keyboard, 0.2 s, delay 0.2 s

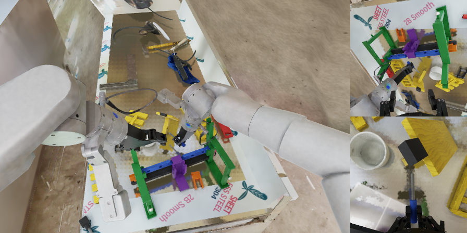R 22 643 477, -18 96 20, 75 0 66, 11. L -63 428 311, 35 85 40, -93 37 1, 61. Camera 694, 0 73 68, 100 0 0

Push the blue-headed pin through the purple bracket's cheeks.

R> d1 r32 s19 q5 x11 L> a33 f4 s8 l7
